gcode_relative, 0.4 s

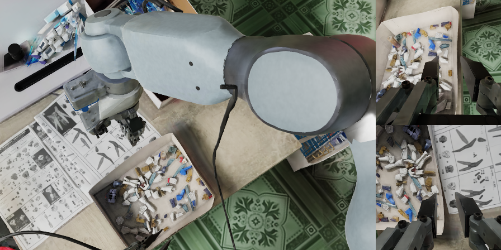R 528 -22 345, -17 9 -98, 98 15 -16, 23. L 320 -4 319, 40 -73 -56, -91 -24 -33, 25. Camera 220 -14 1245, 30 -13 -94, -40 -92 0

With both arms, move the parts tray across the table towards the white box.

T1 G91 G1 X-5.8 Y8.3 Z-7.9 A0.3 B1.0 C3.3 S23.8
T2 G91 G1 X-6.0 Y-5.9 Z-1.3 A0.8 B0.0 C-1.7 S24.4
